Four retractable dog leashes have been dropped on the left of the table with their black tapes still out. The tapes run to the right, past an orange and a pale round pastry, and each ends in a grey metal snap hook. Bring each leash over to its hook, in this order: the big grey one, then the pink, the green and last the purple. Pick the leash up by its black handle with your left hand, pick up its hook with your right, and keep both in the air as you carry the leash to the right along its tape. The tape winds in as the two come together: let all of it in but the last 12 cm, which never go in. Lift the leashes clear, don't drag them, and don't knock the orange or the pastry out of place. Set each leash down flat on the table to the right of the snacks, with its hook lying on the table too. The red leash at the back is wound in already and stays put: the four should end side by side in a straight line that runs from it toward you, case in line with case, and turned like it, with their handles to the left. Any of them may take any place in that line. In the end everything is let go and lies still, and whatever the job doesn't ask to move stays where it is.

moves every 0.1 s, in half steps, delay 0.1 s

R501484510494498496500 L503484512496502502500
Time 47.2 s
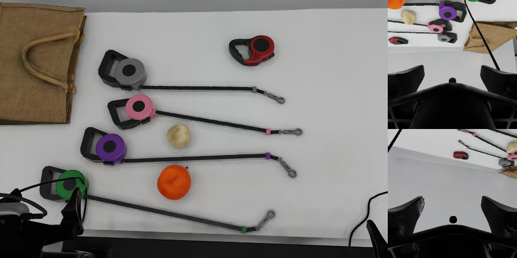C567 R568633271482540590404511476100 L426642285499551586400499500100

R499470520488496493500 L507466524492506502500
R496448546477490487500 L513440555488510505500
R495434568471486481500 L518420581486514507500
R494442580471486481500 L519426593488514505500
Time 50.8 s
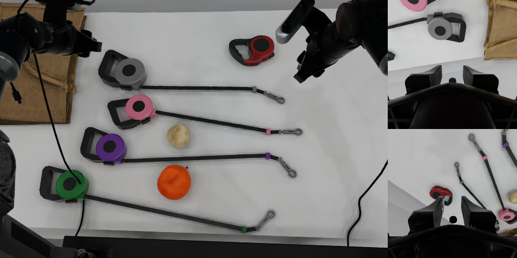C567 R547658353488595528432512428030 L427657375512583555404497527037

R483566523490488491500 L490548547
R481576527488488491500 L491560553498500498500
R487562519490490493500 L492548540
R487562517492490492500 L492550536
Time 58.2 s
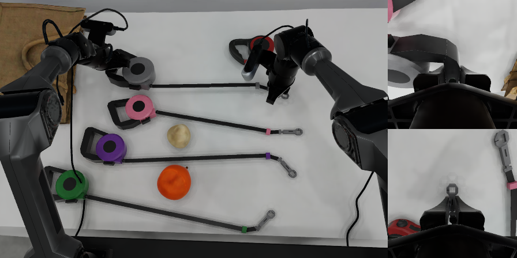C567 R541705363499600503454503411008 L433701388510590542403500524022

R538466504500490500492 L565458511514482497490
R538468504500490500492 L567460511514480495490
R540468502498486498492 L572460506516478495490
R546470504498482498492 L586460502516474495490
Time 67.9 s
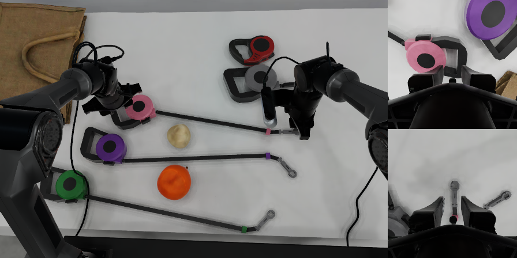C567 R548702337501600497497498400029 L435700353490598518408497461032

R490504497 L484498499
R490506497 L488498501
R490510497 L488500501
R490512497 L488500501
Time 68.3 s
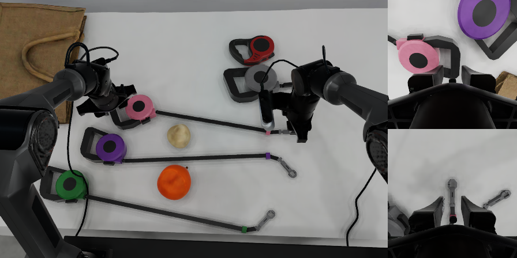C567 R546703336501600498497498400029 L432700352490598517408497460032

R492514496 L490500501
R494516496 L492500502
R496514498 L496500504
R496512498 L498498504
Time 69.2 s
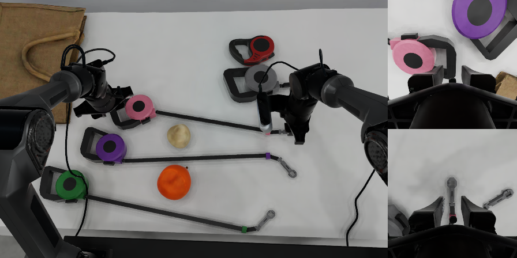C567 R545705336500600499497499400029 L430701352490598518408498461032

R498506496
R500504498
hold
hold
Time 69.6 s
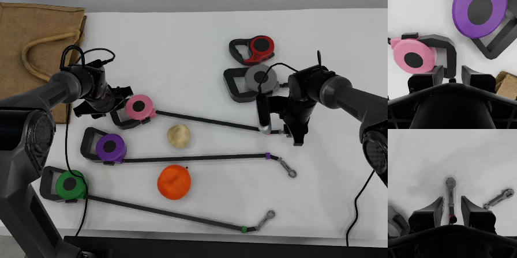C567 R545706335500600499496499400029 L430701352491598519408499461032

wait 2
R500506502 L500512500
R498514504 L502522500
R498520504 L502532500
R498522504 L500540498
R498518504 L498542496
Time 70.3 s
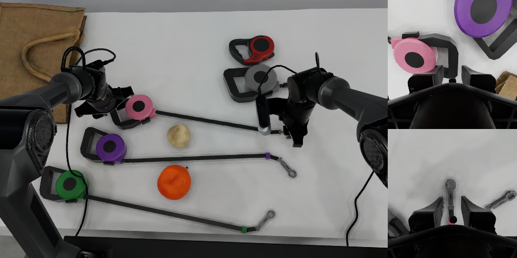C567 R545708335501600498496498400029 L431703353492598520408500461032

R498516504 L498538496
R498510502 L498528496
R500510500 L498524496
R500510500 L498524496
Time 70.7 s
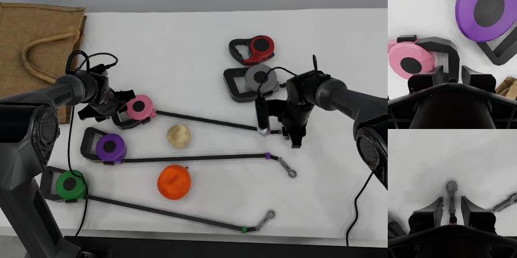C567 R545711336500600499496499400029 L431707353492598520408500461032

R500512500 L498528496
R500510500 L498532494
R500506500 L496526494
R500506500 L496518494
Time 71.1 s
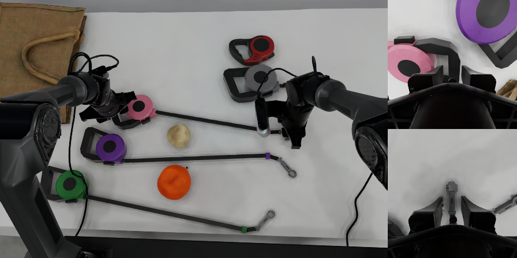C567 R545712336500600499496499400029 L431709353492598520408500461032

R500506500 L496510494
R500506500500500500470 L498508494496500502469
R500506500500500500470 L498508494496500502469
R500506498498500500484 L498508494496500502482
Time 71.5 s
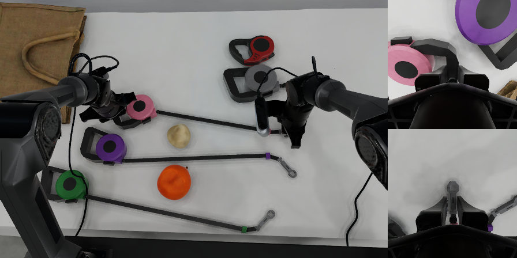C567 R545712336500600500496500400012 L431709353492598520408500461019

R502506494496500500493 L498508494496500502482
R502506494496500500493 L496508494496500502482
R502504496498500500492 L496508496
R500504496 L498508496
R500504496 L498508496
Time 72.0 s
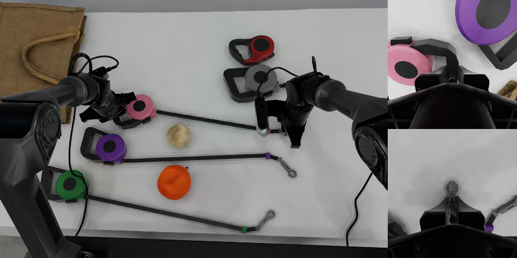C567 R545712337500600500496500400008 L431709353492598520408500460019

R502504496 L498506498
R502504496 L498506498
R502504496 L500506498
R502504494 L500506498
R502504496 L500506498
R500504496 L500506498
R500492496 L500488498
R500478496 L500472498
R500464498 L500452498
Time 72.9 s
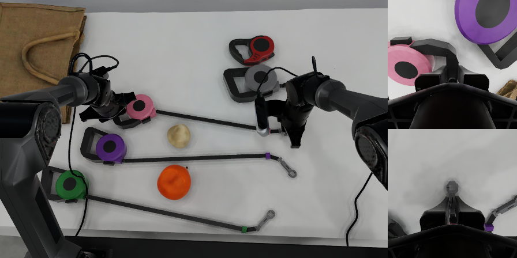C567 R545712336500600500495500400008 L430709353491598519408499461019

R500450498 L502434498
R504436504 L514420505
R506426510 L529412513508500496490
R515432515 L557418513508502496490
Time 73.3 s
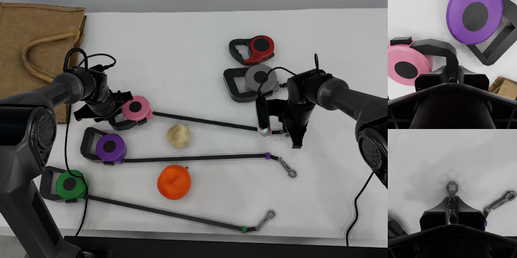C567 R545708334500600497495497400008 L429703350489598514408495461019

R523438517 L581428508508504496490
R529446521506498502492 L588438506508502496490
R531452520506498502492 L592450503508502496490
R533458520506498500492 L594456505508502496490
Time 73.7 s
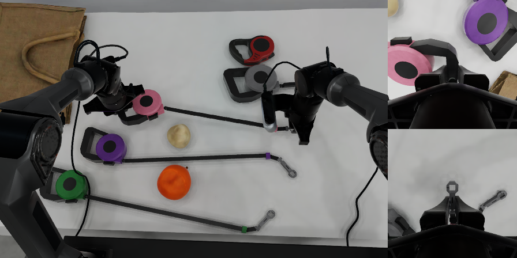C567 R548703335500600496495496400008 L439696350489598515407495463019

R533462520506498500492 L598460503508502494490
R525466519506498500492 L574464506508502494490
R527468519506498500492 L574472504506502496490
R531468518508498500492 L580478502506502496490
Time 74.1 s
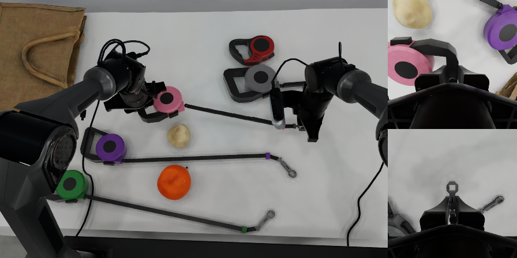C567 R552701335500600496495496400008 L452692350490598517407496465019

R537468520508498502492 L596480499504504496490
R531472518508496500492 L574482500504504496490
R531476514506496500492 L574482500504504496490
R531478512 L580484498504504496490
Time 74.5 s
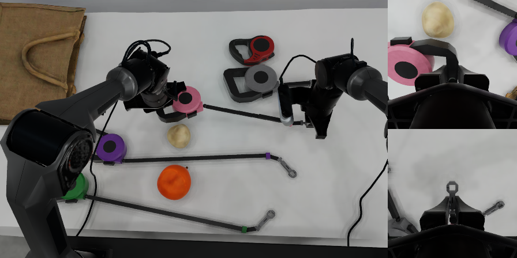C567 R557700337500600497495497400008 L465692349490598517406497467019

R537478514 L594484497504504496490
R531476512506498500492 L576484498504504496490
R531478512506498500492 L576484498504504496490
R533480512506498500492 L580486498504504496490
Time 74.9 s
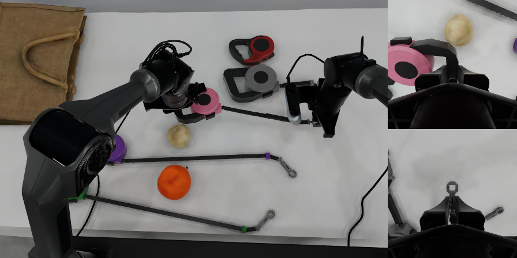C567 R561700337499600496495496400008 L475692348490598518405496469019

R539480514506498500492 L594486497504504496490
R531480514506498500492 L576486496504504496490
R529482515506498500492 L576488496504502496490
R531486514506498500492 L580492496
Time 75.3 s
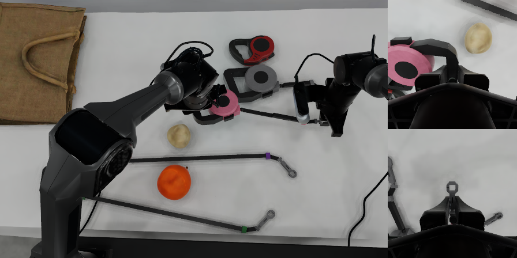C567 R565700337499600496494496400008 L487693347490598518405496470019

R535490514506498500492 L594494495504502496490
R529490515506498498492 L574490494504504496490
R527498513506498498492 L574496492504504496490
R527506513506498498492 L576504492
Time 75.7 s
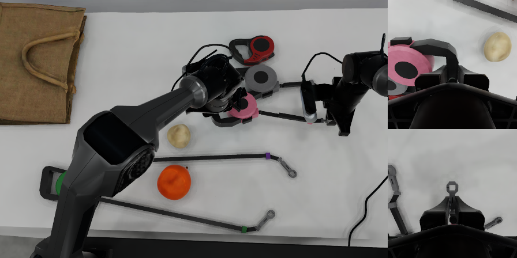C567 R569700338499600496494496400008 L499695346490598518404496472019

R531512512506496498492 L584510494504500494490
R527518513506496498492 L574518492
R519520513506496498492 L556520495
R513518513506496500492 L540516496
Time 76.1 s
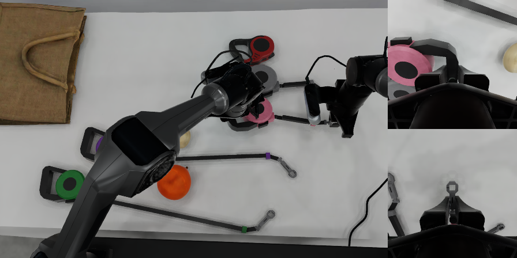C567 R572705338499600496494496400008 L509702345490598519404496472019

R511514513506498500492 L528512501
R509510512506498498492 L524506503504502494490
R507504512 L522496505504502494490
R507502512 L524494507506502492490
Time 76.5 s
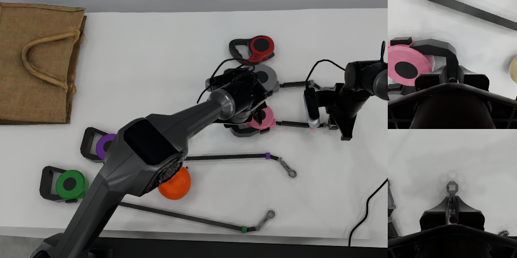C567 R573708338499600496494496400008 L509707344488598517405493471019

R505502512 L524492507506502492490
R505500512 L522492507506502492490
R505500512 L522496505506502492490
R505500512 L520502505506502494490
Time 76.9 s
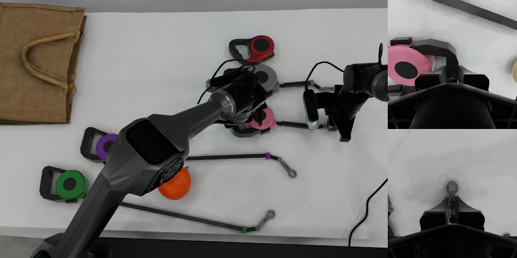C567 R573710338499600496494496400008 L510707344489598517405494471019

R505500512 L518504503504502494490
R505498512 L516506501504502494490
R505496510 L516504499502502496490
R505492510 L514504499
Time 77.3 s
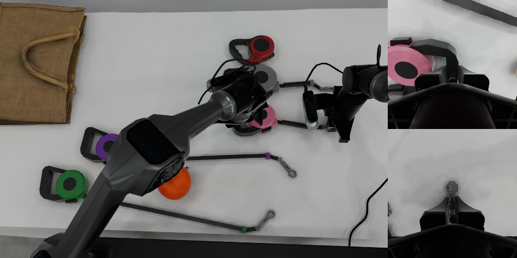C567 R573712338499600496494496400008 L511708345490598519405496470019

R505492510 L512502497
R506492510 L512502495
R506492510 L510502495
R505492510 L510502495
R504494508 L510502495
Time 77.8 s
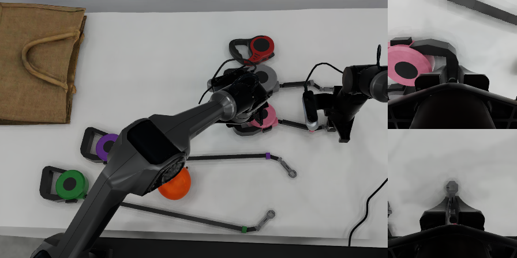C567 R573712339499600497495497400008 L511708345490598519405496470019

R502494506 L510502495
R502494504 L508502498
R500494504 L508500498
R500494502 L504500498
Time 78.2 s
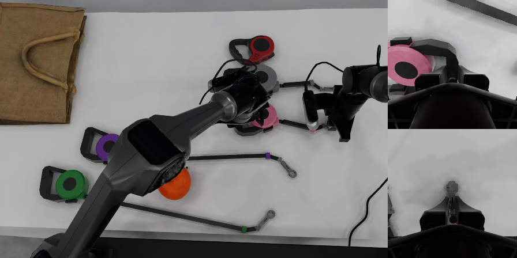C567 R573712339500600498495498400008 L512708345491598519405497470019

R500494502
R500496502
hold
hold
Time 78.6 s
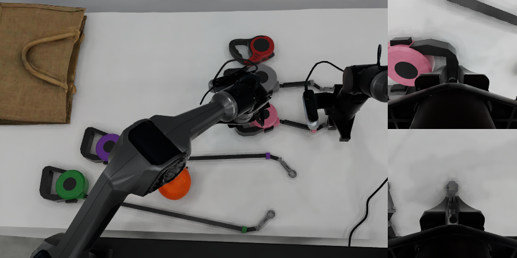C567 R573711339500600499495499400008 L512708345491598520405497470019

R500498502500500500514 L500500498500502500514
R500498502500500500509 L500500498500502500513
R500498502500500500506 L500500498500500500511
L498496502
L496494504
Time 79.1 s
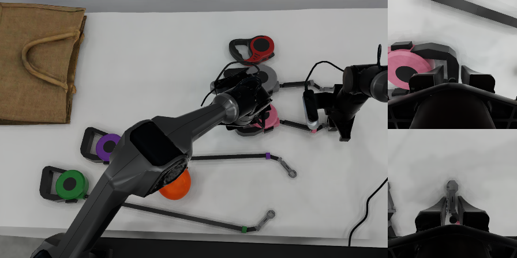C567 R573711340500600499495499400017 L513709344491598519404497472030

L496494504
R500486500 L496476504
R500470500 L496456504
R498458494498500500513 L492436502
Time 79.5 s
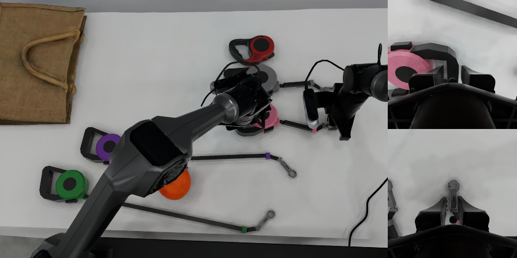C567 R573710340500600499495499400017 L513709344491598519404497472030

R495452490498498500513 L486422501
R485460477498496500507 L460432492500500498500
R474470465498492500500 L433446483498502500500
R474484459496492500500 L431466485
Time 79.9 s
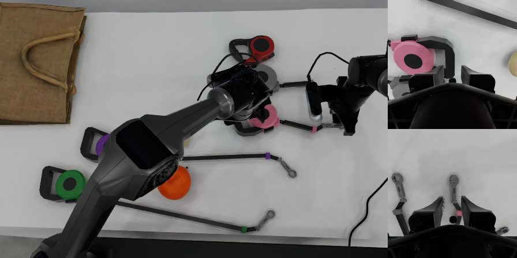C567 R572701340499600502496502400029 L508698342491598519404496472030

R467496450494490500500 L431474487498502498500
R465500448494488500500 L429478486500504496500
R461500446496488500500 L423480482500506496500
R472502461498490500500 L445484491
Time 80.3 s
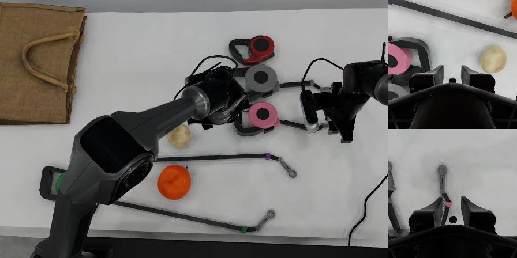C567 R568700333500600499501499400029 L497696339491598517404496474030

R472502463498490500500 L445486491500504498500
R468504462500488502500 L437488487498504498500
R462504456500486502500 L423488482498506498500
R472506465500488500500 L443490491
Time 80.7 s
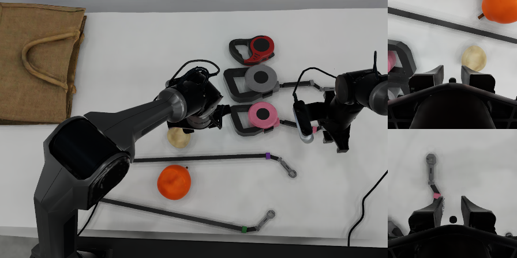C567 R564699327500600499507499400029 L486695336492599515403495476030

R470506465500486500500 L443490491500504496500
R468506462498484502500 L437492487500504496500
R464508454498482502500 L423492480498506496500
R472508463498486500500 L443494489
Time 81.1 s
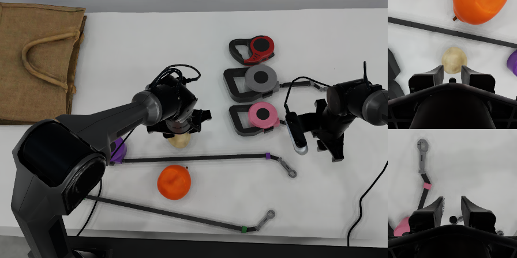C567 R559699322500600499516499401029 L474694332493599513402496479030

R470508463500486502500 L443494489498506498500
R468506460500486502500 L437492487498506498500
R464506452500482502500 L423494480498508498500
R472506463498486502500 L443494487
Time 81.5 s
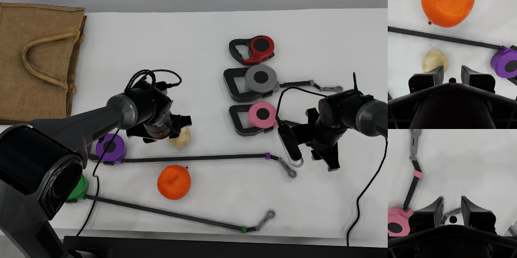C567 R554699316501600499524499403029 L463694329494599510402495482030

R472506463498486502500 L443494487500506496500
R468508460498484500500 L437494487498506496500
R461508450498482500500 L421494482498506496500
R472508461498486502500 L443496487
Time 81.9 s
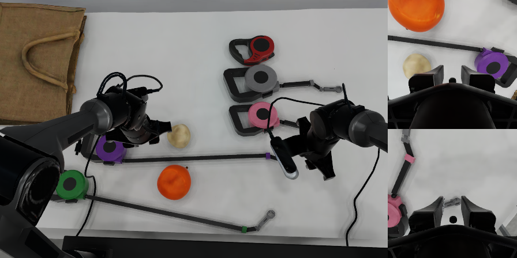C567 R550699311501600499533499406029 L452694325495600508401496485030

R474506461498486502500 L443496487500506498500
R470506459498484502500 L437494485498506498500
R466506452498482500500 L421494480498508498500
R474508461498486500500 L443496487498506498500
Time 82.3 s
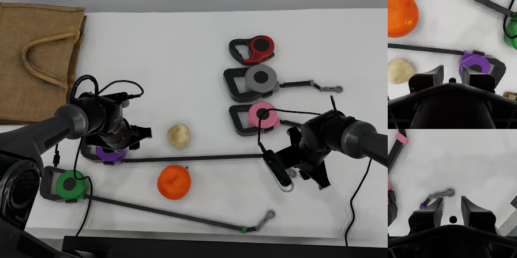C567 R546699307501600499540499408029 L443694323496600506401497488030

R474508461498488500500 L443496485498506498500
R472506457500486502500 L435496483498506498500
R468506452498484502500 L419496478498506498500
R476506461498490502500 L441496485
